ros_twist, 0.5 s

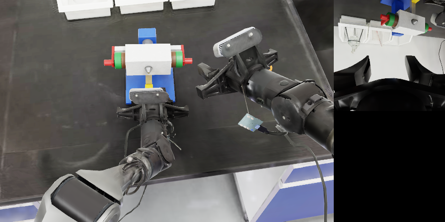R 459 -111 253, 82 34 -46, -38 92 0, 53. L 540 17 57, 95 -8 -31, 9 100 1, 43. Camera 13 50 819, 52 -7 -85, -14 -99 0

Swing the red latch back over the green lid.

right_twist: {linear: {x: 0.000, y: 0.000, z: 0.000}, angular: {x: 0.00, y: 0.00, z: 0.00}}
right_gripper: {position: 0.054}
left_twist: {linear: {x: -0.104, y: 0.019, z: 0.037}, angular: {x: 0.04, y: -0.02, z: -0.07}}
left_gripper: {position: 0.044}
